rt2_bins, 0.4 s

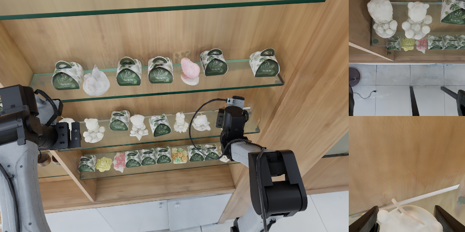R 451 -287 47, 90 -29 -33, -31 -95 1, 51. L 278 282 203, 50 2 -87, 3 -100 -1, 98. Camera -118 1 761, 62 -7 -78, -11 -99 0

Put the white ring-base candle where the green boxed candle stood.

0 126 128 139 128 128 128 129 128 128 128 128 128 128 0
